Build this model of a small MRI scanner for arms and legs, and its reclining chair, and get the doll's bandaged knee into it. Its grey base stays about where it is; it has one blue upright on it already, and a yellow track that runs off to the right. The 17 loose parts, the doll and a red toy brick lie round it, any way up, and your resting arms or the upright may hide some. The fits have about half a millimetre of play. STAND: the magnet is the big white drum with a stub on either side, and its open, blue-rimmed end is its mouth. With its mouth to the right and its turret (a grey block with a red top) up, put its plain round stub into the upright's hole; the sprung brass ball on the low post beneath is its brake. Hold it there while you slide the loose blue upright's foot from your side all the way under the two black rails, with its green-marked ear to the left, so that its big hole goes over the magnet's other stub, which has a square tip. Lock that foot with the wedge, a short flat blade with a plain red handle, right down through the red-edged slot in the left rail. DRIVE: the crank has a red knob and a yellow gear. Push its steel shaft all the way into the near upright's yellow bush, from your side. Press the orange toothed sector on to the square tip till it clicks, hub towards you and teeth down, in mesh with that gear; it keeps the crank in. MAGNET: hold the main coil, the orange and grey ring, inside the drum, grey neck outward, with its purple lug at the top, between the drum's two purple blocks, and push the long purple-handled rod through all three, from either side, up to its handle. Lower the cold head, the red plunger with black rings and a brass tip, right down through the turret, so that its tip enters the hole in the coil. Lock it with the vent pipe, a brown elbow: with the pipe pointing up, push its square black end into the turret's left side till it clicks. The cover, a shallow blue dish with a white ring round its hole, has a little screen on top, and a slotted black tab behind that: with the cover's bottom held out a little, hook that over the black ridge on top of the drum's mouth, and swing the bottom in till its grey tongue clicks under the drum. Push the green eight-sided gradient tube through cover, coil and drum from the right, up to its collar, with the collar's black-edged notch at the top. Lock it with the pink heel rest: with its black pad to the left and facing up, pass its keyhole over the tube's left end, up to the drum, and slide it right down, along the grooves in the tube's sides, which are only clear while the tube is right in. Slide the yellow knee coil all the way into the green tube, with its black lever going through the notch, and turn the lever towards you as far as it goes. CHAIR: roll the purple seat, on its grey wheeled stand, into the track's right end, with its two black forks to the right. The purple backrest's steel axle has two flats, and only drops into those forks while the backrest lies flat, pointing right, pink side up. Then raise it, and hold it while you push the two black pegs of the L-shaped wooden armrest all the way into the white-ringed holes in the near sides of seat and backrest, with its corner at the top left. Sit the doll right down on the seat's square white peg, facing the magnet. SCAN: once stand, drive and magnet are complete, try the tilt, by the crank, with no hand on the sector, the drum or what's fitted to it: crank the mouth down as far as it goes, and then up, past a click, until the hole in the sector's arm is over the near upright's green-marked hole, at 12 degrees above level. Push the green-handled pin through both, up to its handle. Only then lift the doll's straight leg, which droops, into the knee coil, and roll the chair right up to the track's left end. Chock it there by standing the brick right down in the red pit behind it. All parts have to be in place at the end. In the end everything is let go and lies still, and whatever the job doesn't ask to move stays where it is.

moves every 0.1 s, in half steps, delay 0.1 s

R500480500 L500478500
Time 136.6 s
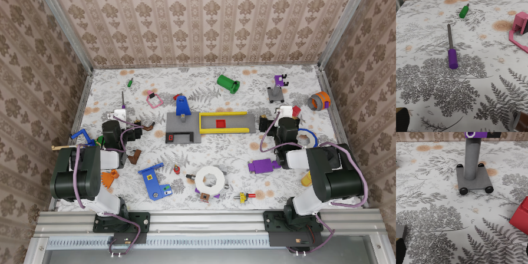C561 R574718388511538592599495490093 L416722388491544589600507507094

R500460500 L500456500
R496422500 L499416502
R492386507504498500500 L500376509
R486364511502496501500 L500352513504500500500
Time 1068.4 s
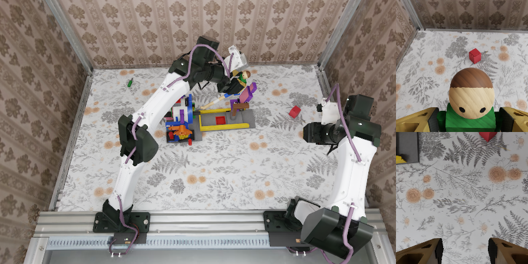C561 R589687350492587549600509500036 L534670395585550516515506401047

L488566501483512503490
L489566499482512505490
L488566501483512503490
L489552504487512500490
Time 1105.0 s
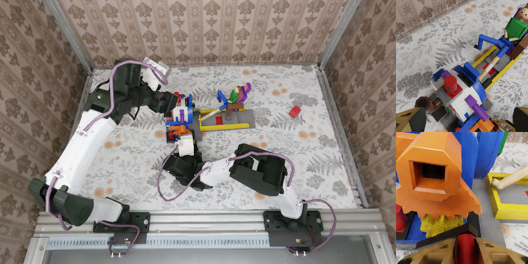C561 R484723364499530596599490504014 L470660376552562559577496436068

R460480496500494520500
R460480496500494520500
R460480496500494520500
R462482495500494518500
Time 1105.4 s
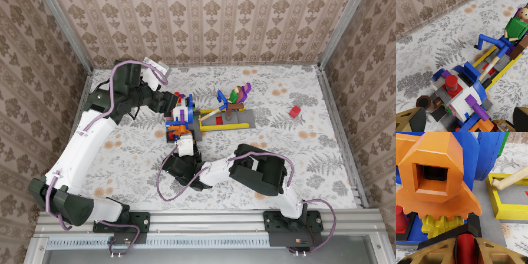C561 R483722364499529596600491503014 L470660376552562559577496436068

R469488496499492515500
R479496497498494508500
R492500498
R496502498
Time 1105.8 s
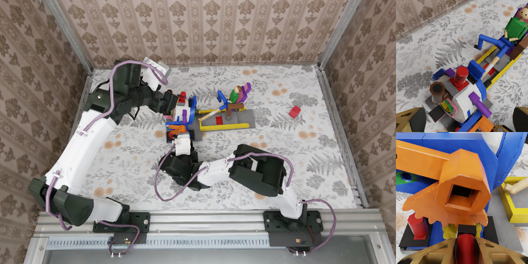C561 R479720364496529596600498505014 L470660376552562559577496436068

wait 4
R498502499
R496502498
R492502498
R489502499
R492502498
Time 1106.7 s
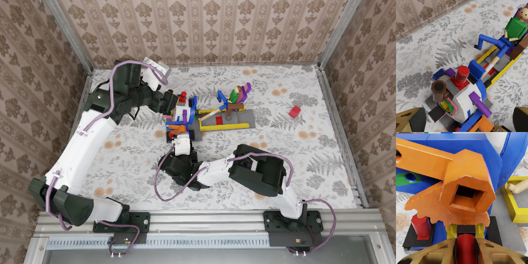C561 R478720364495529596600499506014 L470660376552562559577496436068

R492502498
R492502498
R492502498
R492502498
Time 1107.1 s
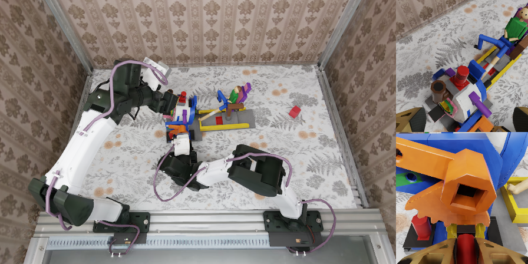C561 R478720364496528596600498505014 L470660376552562559577496436068

R494502499
R494502499
R494502499
R494502499
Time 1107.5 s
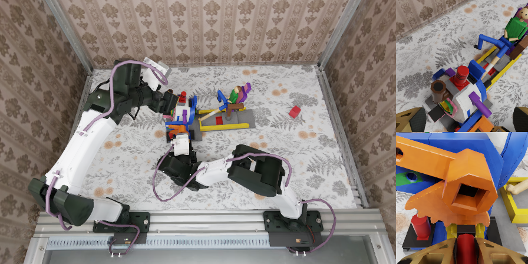C561 R478720364496528596600497505014 L470660376552562559577496436068

R496502500
R496502500
R496500500
R496500500
R496500500
R496500500
R496500498
R496502500
R504500502
R509500504
R515500505
R520502505
R524504505
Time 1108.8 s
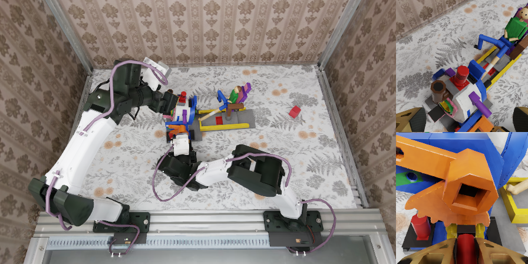C561 R478720364496528596600497505014 L470660376552562559577496436068

R529504505
R533506505
R536508504495498496500
R536508504494500493500
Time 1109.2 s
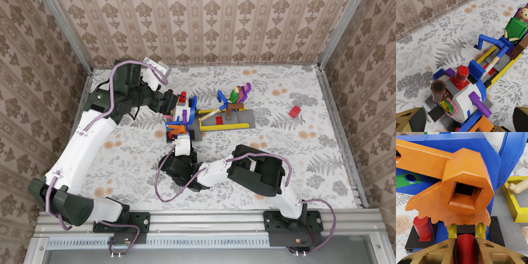C561 R478720364494527596600502505014 L470660376552562559577496436068

R534508503495500491500
R534508503496500489500
R534508503496500489500
R534508503496502489500
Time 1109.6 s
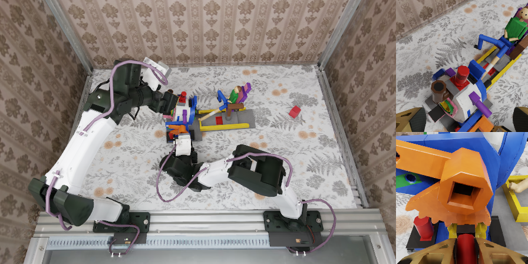C561 R478720364493527596600503506014 L470660376552562559577496436068

R534508503496502489500
R534508503497502488500
R532508502500504487500
R528508502502506487500
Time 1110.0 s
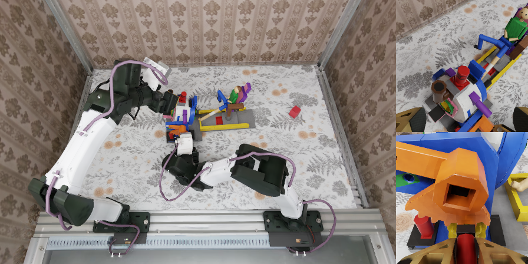C561 R479720364489530595599505510014 L470660376552562559577496436068

R524508500502508487500
R521508501502508487500
R520506500502508490500
R517506501502506492500
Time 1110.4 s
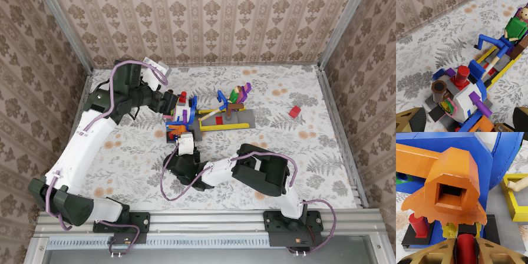C561 R480720364491530595600502509014 L470660376552562559577496436068

R511504501502504496500
R508502502
hold
hold
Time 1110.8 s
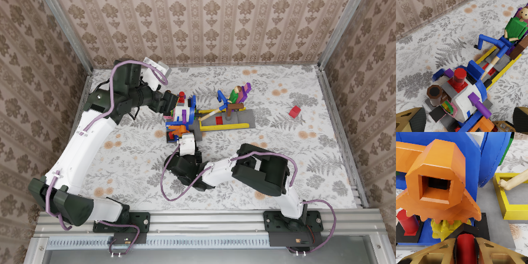C561 R483722364494530595600498507014 L470660376552562559577496436068

R496496500
R493494501
R493494501
R494494499
R494496499
R495494502
R495494502
R499500502
R504504502
R508508502
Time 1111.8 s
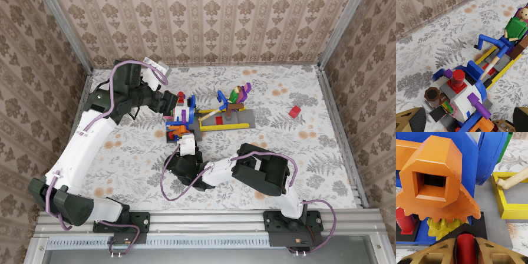C561 R483722364494530595600498507014 L470660376552562559577496436068

R513512502
R513518502
R514520502
R514524504
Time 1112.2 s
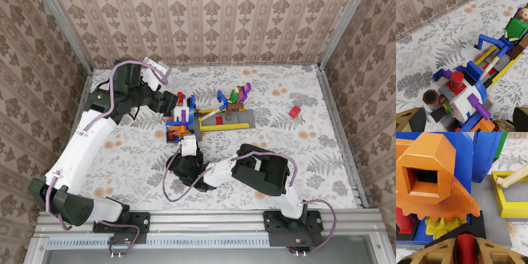C561 R484722364494529595600500507014 L470660376552562559577496436068

R514530504
R512532503
R510536502
R510534502498500495500
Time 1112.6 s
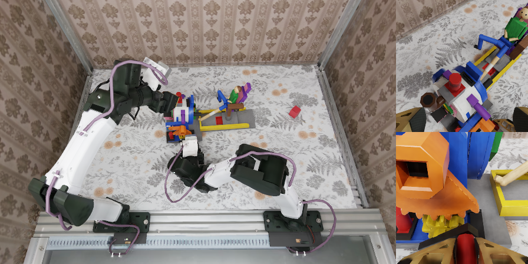C561 R484723364493528596600501507014 L470660376552562559577496436068

R506538501496500494500
R501540498496498494500
R499540497495496496500
R499536497495496496500
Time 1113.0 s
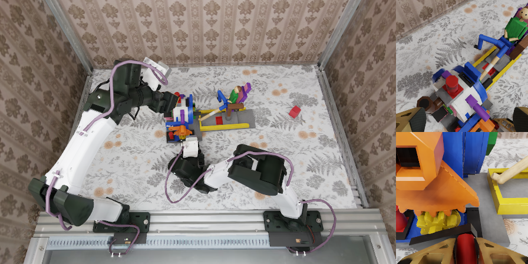C561 R485726364496527596600500505014 L470660376552562559577496436068

R497528496495494497500
R495522497495494497500
R495520497495494497500
R495520497495494497500
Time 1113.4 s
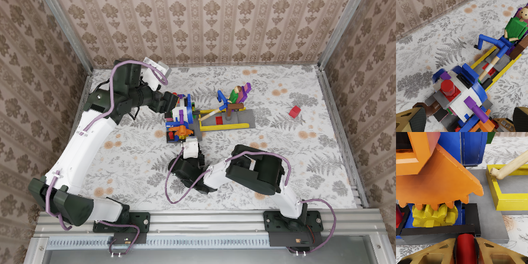C561 R485727364496527596600499504014 L470660376552562559577496436068

R495520497495494497500
R495516497494494499500
R495510497496496500500
R495504496
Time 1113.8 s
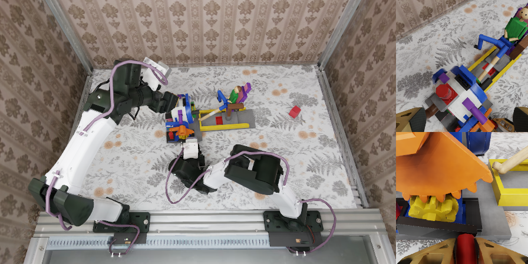C561 R485729364495529596600499506014 L470660376552562559577496436068

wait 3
R504500502
R508502506
R506502505
R505502503
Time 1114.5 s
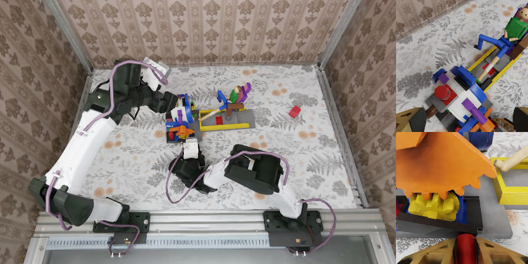C561 R485730364494530595600498507014 L470660376552562559577496436068

R503502499
R499504497504500502500
R501504498
hold
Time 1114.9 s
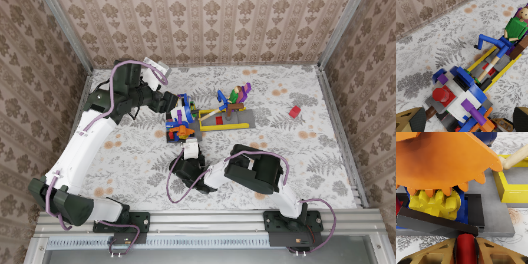C561 R485730364493530595600499508014 L470660376552562559577496436068

R504500500
hold
R504500500
R504500500
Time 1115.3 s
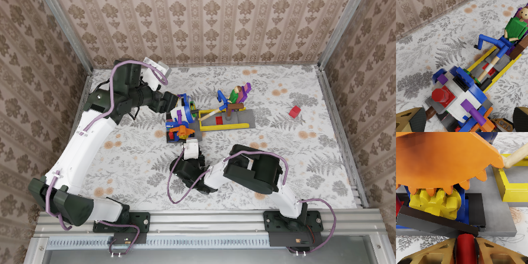C561 R485730364493530595600500508014 L470660376552562559577496436068

R504500500
R504500500
R504500500
R504500500
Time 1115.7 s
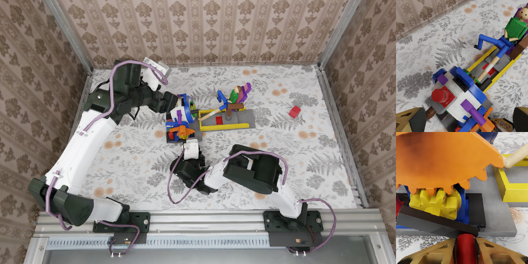C561 R485731364492530595600500508014 L470660376552562559577496436068

R504500500
R504500500
R504500500
R504500500501502498528
R504500500501502498528
R502496501500502500515
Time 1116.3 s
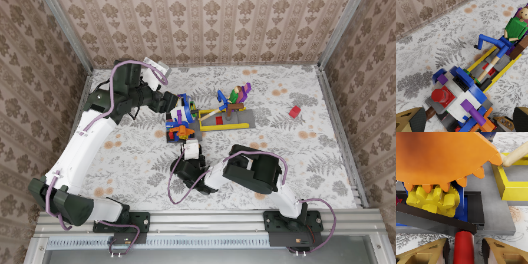C561 R486732364493530595600499508034 L470660376552562559577496436068

R496486503
R496484505
R494484504502502505500
R493478486502502505500
